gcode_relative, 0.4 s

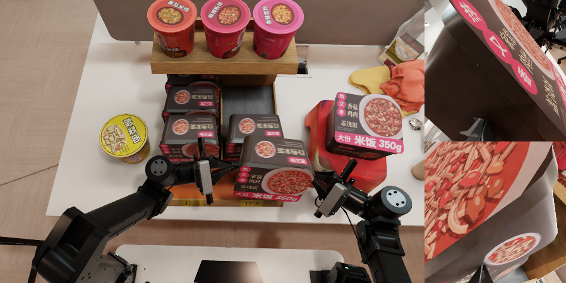R 260 -185 213, 55 83 -9, 68 -38 63, 0. L 272 -3 214, 14 -99 9, -87 -17 -47, 0. Camera 60 46 873, 39 1 -92, 3 -100 0

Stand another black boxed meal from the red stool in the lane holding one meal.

T1 G91 G1 X0.1 Y0.6 Z-1.8 A-0.5 B-0.5 C-0.1 S0.0
T2 G91 G1 X-0.3 Y0.8 Z-0.9 A0.0 B-0.6 C0.6 S0.0
